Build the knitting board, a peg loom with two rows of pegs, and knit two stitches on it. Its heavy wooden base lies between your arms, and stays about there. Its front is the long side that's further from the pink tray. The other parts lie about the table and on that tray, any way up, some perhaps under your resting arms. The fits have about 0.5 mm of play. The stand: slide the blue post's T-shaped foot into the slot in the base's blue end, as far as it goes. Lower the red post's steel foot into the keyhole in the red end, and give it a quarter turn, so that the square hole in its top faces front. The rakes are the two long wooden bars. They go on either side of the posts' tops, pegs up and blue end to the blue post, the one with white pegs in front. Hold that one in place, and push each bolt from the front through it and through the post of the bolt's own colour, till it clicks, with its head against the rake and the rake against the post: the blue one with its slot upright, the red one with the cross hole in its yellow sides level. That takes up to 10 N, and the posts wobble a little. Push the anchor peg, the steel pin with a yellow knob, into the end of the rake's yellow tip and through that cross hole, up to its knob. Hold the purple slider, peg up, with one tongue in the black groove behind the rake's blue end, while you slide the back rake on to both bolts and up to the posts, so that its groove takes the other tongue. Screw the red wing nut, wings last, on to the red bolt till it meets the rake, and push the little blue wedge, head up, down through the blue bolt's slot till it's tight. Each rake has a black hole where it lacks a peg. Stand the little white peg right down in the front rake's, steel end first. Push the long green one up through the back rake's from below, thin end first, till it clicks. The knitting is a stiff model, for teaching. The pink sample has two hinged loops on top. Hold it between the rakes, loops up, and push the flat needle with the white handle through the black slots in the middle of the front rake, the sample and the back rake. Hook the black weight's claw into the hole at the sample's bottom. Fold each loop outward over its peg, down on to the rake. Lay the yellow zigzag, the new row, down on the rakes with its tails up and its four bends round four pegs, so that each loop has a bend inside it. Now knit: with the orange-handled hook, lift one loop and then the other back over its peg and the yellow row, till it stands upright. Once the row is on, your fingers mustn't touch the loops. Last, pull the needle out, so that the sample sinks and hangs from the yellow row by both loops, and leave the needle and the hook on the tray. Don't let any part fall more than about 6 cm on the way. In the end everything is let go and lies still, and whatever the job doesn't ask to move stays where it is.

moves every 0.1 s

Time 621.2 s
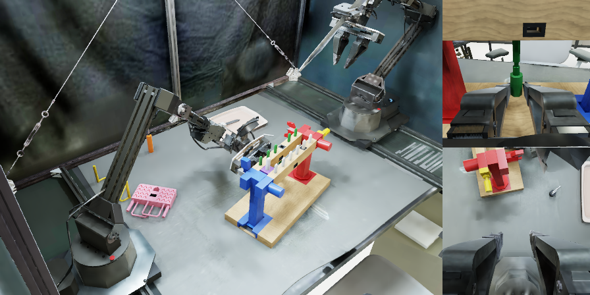C537 R585618498465589472561499421028 L542674444575515436565499576014

R495505497502500498500 L500495500
R495505497502500497500 L500495501
R495505497502500497500 L500497501
R495505497502500498500 L500498500
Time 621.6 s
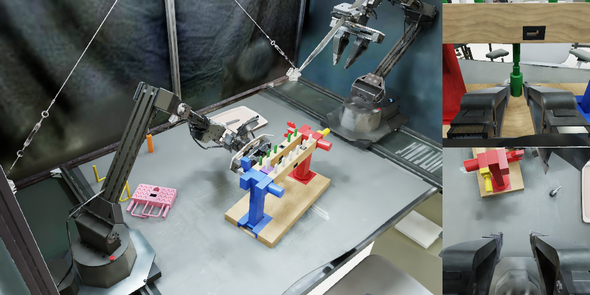C537 R586618498465589471561499421028 L542673444575515436565499576014

R495505497503499498500 L500497501
R495505498503500498500 L500498500
R496505497503500497500
R495505497502500497500 L500498500
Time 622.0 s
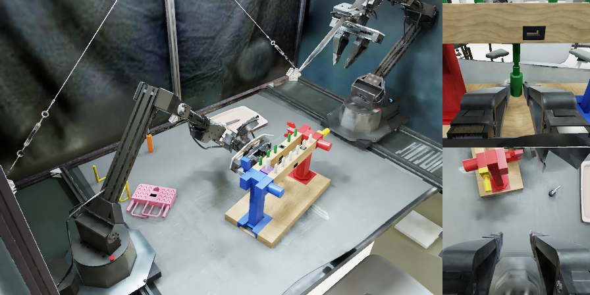C537 R585618498465589472561499421028 L542673444575515436565499576014

R496505497502499497500 L500498500
R495505497502500498500 L500498501
R495505498503500498500
R495505498503500498500
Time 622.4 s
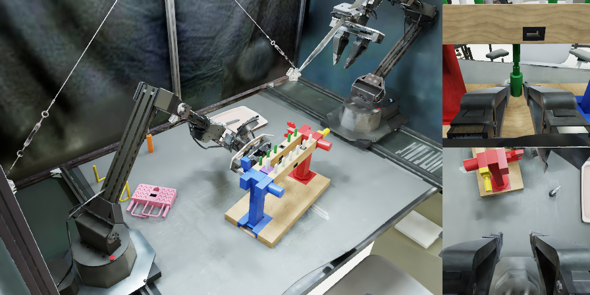C537 R585618498465589472561499421028 L542673444575515436565499576014

R495505497502500498500
R495505497502500497500
R495505497502500497500
R495505497502500498500
R495505497503500498500
